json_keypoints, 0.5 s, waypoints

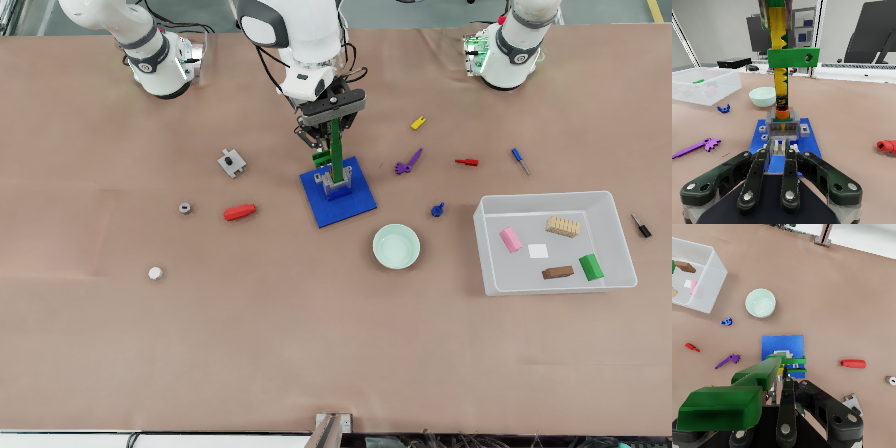R 382 11 245, 24 9 -97, 35 -94 0, 18. L 327 -4 85, 83 29 -48, 33 -94 0, 19. Camera 871 50 1022, -35 -4 -94, 0 100 -4
{"right": {"points": [353.2, 0.6, 361.2, 375.4, 28.9, 245.2, 388.4, -6.5, 245.2]}, "left": {"points": [227.3, -38.6, 142.4, 333.3, -22.1, 85.3, 320.6, 14.3, 85.3]}}

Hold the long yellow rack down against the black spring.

{"right": {"points": [353.0, 0.1, 360.6, 377.6, 19.4, 244.3, 384.6, 0.7, 244.4]}, "left": {"points": [245.3, -40.5, 121.3, 351.1, -11.6, 71.6, 344.1, 7.1, 71.5]}}
